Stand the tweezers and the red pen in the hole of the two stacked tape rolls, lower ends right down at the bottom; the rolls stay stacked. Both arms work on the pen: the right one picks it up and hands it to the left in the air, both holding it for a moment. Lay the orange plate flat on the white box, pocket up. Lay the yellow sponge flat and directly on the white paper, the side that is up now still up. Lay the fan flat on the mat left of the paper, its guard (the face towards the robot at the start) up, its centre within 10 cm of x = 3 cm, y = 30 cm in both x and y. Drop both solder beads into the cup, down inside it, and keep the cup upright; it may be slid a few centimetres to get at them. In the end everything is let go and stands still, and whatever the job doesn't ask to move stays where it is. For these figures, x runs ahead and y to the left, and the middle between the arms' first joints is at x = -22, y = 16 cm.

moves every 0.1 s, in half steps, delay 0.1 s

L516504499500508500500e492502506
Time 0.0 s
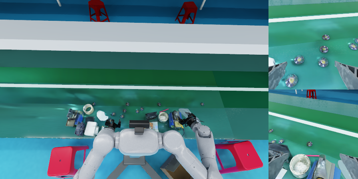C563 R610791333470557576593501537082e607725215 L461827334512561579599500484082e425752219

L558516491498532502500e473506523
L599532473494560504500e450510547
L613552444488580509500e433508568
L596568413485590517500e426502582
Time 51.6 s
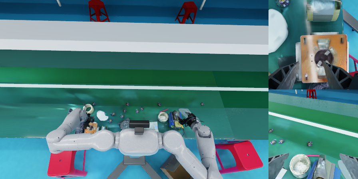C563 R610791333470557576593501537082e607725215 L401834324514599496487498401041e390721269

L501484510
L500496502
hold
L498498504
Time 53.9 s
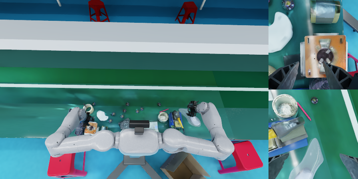C563 R631805353486594530523474594082e629717262 L401832326514599498487500401041e390721265

R466558588483456475500e493550631
R450564585483460479500e478562623
R436576571483464483500e468572612
R425584556483468489500e457578598
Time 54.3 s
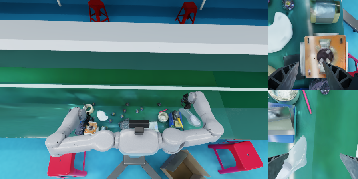C563 R625817369498599516491484598082e626727286 L401832326514599498487500401041e390721265

R418588540482472493500e448582583
R417590526482478495500e443582569
R414588510482482497500e441578555
R418584496482486499500e440572541
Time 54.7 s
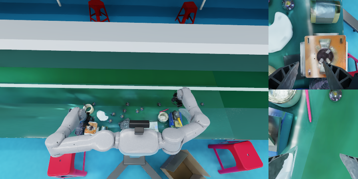C563 R612833375503600503474498597082e617742300 L401832326514599498487500401041e390721265

R423578488484488501500e444566531
R433568479484492501500e449556521
R445556477486494501500e457546514
R457542482490496501500e468532508
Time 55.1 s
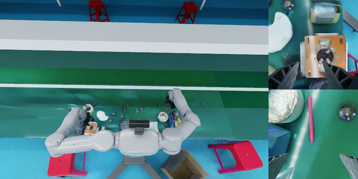C563 R600846372504600493468508594082e607753306 L401832326514599498487500401041e390721265

R471524487494498502500e480520505
R488510495e492508500
R498504498
hold
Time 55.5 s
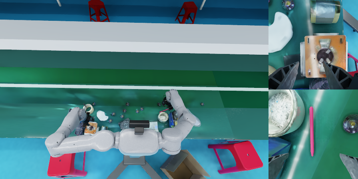C563 R597849371503599490467510594082e604756307 L401832326514599498487500401041e390721265

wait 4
R500492502500498498500e504492502
R498474508502496498500e518474505
R500454508504496500500e534452504
R510448497e542440500
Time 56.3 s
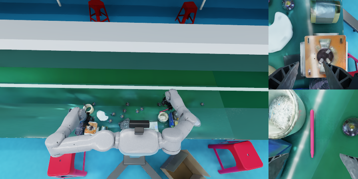C563 R595846371502600491465510593082e607752307 L401832326514599498487500401041e390721265

R517456483500498496500e540442496
R517470483e526458497
R512484495e512480497
R506494500
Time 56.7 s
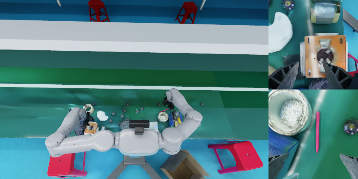C563 R597840368504599490464510593082e612744307 L401832326514599498487500401041e390721265

hold
hold
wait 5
R500510502500502500460
R500522500500502502460
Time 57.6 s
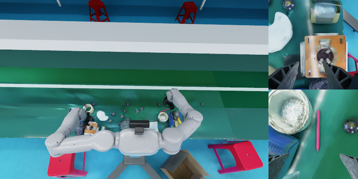C563 R597840368504600491465510593068e612744307 L401832326514599498487500401041e390721265

R500532498498500500460
R498534494498498500470
R496534496498498500482
R498534496498500500493
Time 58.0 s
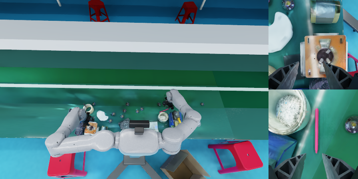C563 R597846368504599491465510593020e610746308 L401832326514599498487500401041e390721265

R498532498
R496530496
R496520496
R498518496
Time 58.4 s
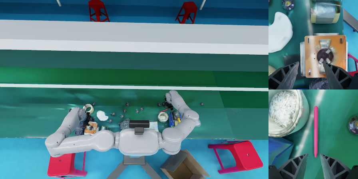C563 R597851368504599490465510593019e607749309 L401832326514599498487500401041e390721265

R498522498
R498524496
R496522496
R498520496
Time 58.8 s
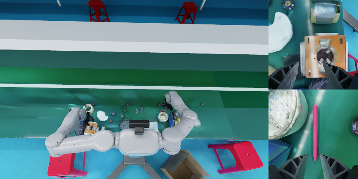C563 R597854369504599491465510593019e606750310 L401832326514599498487500401041e390721265

R498518496
R498516496
R498516496
R498516496
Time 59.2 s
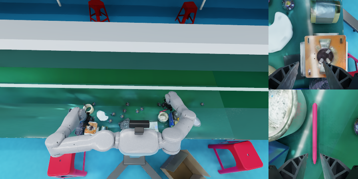C563 R597857369504599491465510593019e604752310 L401832326514599498487500401041e390721265

R498514496
R498512496
R498512496
R498512496
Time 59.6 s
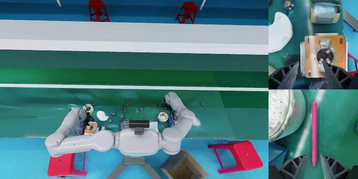C563 R597859369504599491465510593019e603753311 L401832326514599498487500401041e390721265

R498512498
R498512498
R498512496
R498514496
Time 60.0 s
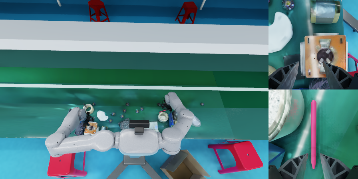C563 R597861369504599491465510593019e602753311 L401832326514599498487500401041e390721265

R498514496
R498512496
R498508496
R498504496
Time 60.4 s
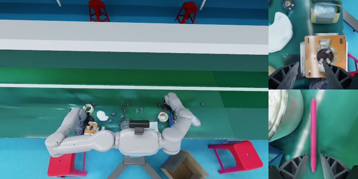C563 R597862369504599491465510593019e601754312 L401832326514599498487500401041e390721265

R498504496
R498504496
R498502498
hold
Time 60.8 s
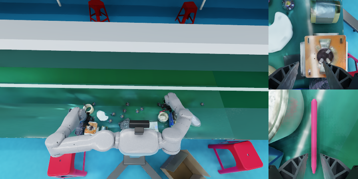C563 R597863368504599490465510593019e600754312 L401832326514599498487500401041e390721265

hold
hold
R500500500500500500481
R500500500500500500481
R500500500500500500493
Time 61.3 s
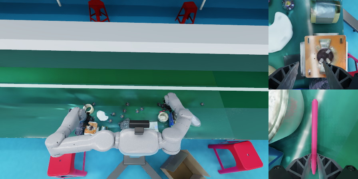C563 R597863368504599490465511593007e601754312 L401832326514599498487500401041e390721265

R500500500500500500493
R500500500500500500493
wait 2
R500488500
R500476500
R502468502
R502466506
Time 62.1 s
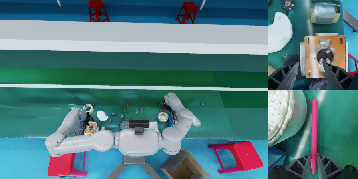C563 R597860367504599489465511593007e603753311 L401832326514599498487500401041e390721265

R502466506
R502466506
R502466506
R502476504
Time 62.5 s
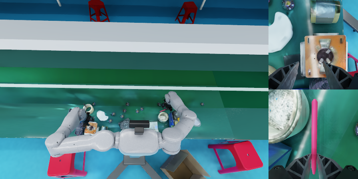C563 R597854368504599489465511593007e606750310 L401832326514599498487500401041e390721265

R502476504
R502470504
R502464506
R502466506
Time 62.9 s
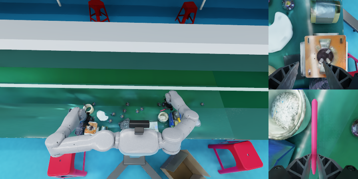C563 R597849368504599489465511593007e608748308 L401832326514599498487500401041e390721265

R502466504
R502466504
R502464506
R502476506
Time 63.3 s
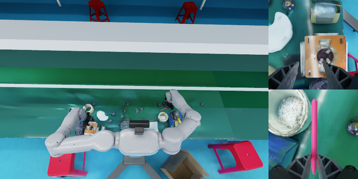C563 R597843367504599489465511593007e611746307 L401832326514599498487500401041e390721265

R502488504
R502496502
R500496502
R500496502
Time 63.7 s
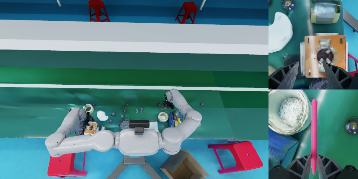C563 R597842368504599490465511593007e611745307 L401832326514599498487500401041e390721265

R500496502
R500496502
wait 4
R460506500500502506493e494504504
R361516493499506524493e481516515
R256520474496508540493e461528526
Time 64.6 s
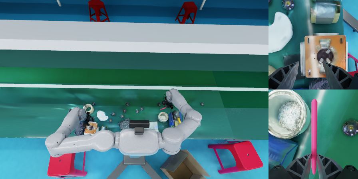C563 R586842368496599491469508595007e609746308 L401832326514599498487500401041e390721265

R211512443488508545493e450536531
R238498421482506537493e449534527
R326494433485502523493e463524518
R426498466494500508493e482510509
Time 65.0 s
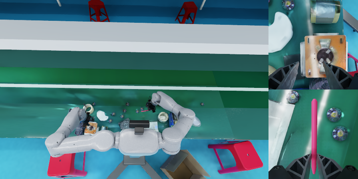C563 R537842357470594483473509596007e603751313 L401832326514599498487500401041e390721265

R486504491
R500504498
hold
hold
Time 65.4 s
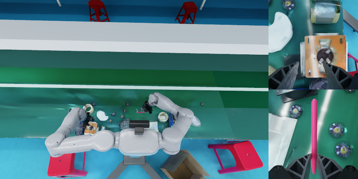C563 R535843355470594483473509596007e601752313 L401832326514599498487500401041e390721266

L509498510502500498500e500498504
L534496540508498494500e499492526
L576494580515498487500e499486560
L626496606517498481500e503490590
L680504607515498473500e512504612
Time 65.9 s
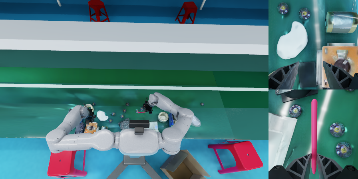C563 R535843355470594483473509596007e601752313 L415830341523597509492511401041e391721276

L727512596512496465500e524522623
L764516571508492458500e538546622
L784518535500488454500e552568611
L782516498490486454500e561586595
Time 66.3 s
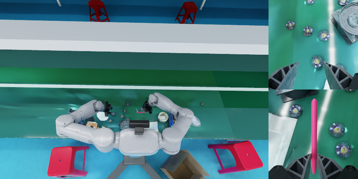C563 R535843355470594483473509596007e601752313 L465832359548586520507519402041e397728297

L761510469482484457500e566592573
L720502453480484463500e563586549
L664496452481486473500e552570529
L598496465487492485500e533544514
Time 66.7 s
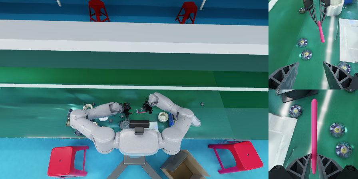C563 R535843355470594483473509596007e601752313 L510832353566573517522503403041e407742309

L541498484496498494500e514520505
L512500493
L504500498
L504500498
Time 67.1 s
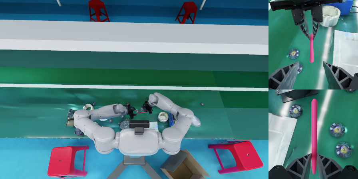C563 R535843355470594483473509596007e601752313 L514832351567572517523501403041e410746311

L504500498
hold
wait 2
L512512503500502500485
L522522507500502500485
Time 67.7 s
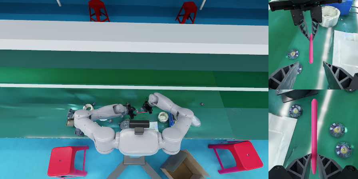C563 R535843355470594483473509596007e601752313 L515833351567572516523500403035e411747311

L524524507500502500491
L514516503
L510514501
L510516501
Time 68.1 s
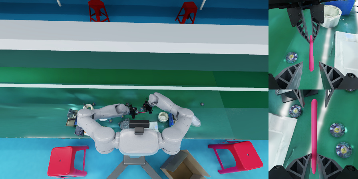C563 R535843355470594483473509596007e601752313 L519836352568572516523500403027e415749313

L510516501
L508512502
L506510502
L506510500
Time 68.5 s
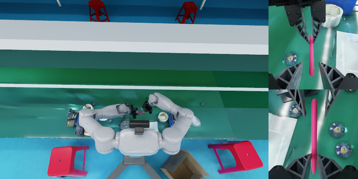C563 R535843355470594483473509596007e601752313 L521838353568572516523500403027e417751314

L506512500
L506512500
L504508500
L500504500
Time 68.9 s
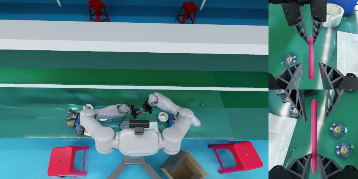C563 R535843355470594483473509596007e601752313 L523840353568572516523500403027e418752315

hold
hold
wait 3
L500502500500500500473
L500502500500500500474
